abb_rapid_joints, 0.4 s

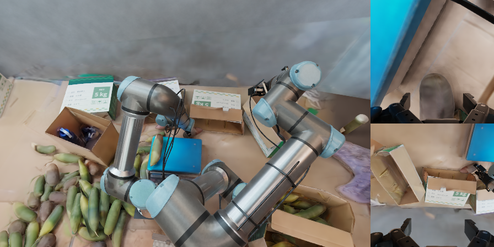R joints 45 -127 111 -96 -69 -42, 377 -267 629, 50 1 -86, -2 100 0, 88. L joints 70 -44 113 -153 -116 38, 496 51 50, -24 -38 -89, 79 47 -41, 88. Camera -160 30 1272, 51 3 -86, 4 -100 -1
T_ROB_R: MoveAbsJ [45.1,-127.1,110.6,-95.7,-69.1,-41.8], vmax, fine, tool0;
T_ROB_R: g_MoveTo 87.6;
T_ROB_L: MoveAbsJ [70.2,-43.7,112.7,-153.1,-116.2,38.4], vmax, fine, tool0;
T_ROB_L: g_MoveTo 87.5;

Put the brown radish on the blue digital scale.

T_ROB_L: MoveAbsJ [69.3,-41.3,112.9,-156.1,-116.2,37.4], vmax, fine, tool0;
T_ROB_L: g_MoveTo 87.3;
